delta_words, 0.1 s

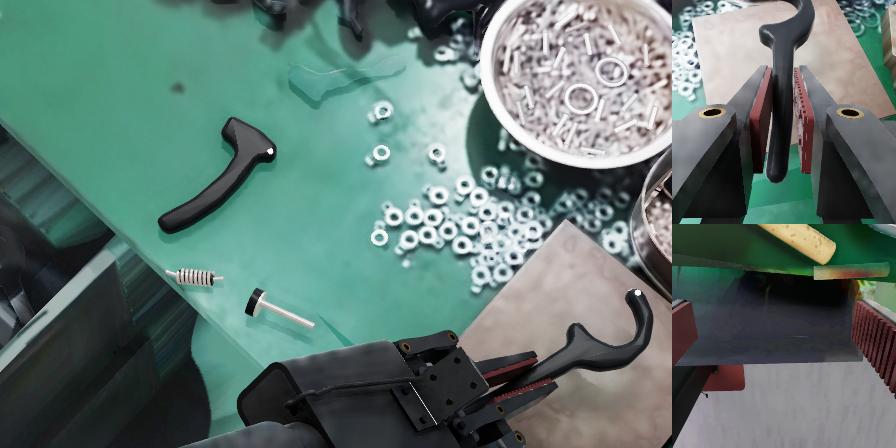R 258 709 -93, 1 100 0, 75 -1 -66, 86. L 113 782 194, 62 70 35, 52 -2 -86, 13. Camera 849, -1 93 36, 100 1 0

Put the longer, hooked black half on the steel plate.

R left 1 down 1 near 1 tipaway 0 L right 34 down 13 near 28 tipaway 1 cw 1 close 13
